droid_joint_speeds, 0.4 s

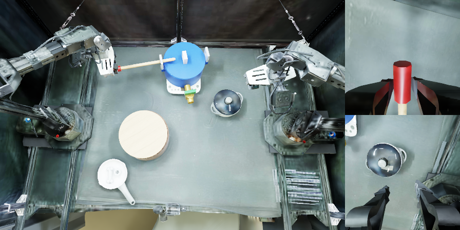R joints -32 -29 28 1 87 -132, 121 -276 220, 1 3 -100, 19 -98 -3, 41. L joints 47 -10 27 0 70 -147, 215 257 140, 1 -1 -100, 98 21 1, 22. Camera -211 12 924, 29 1 -96, 2 -100 0

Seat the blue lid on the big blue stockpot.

[0.00, 0.01, -0.01, 0.01, 0.01, -0.01, 0.33, -0.05, 0.07, -0.07, 0.00, 0.01, -0.05, 1.00]
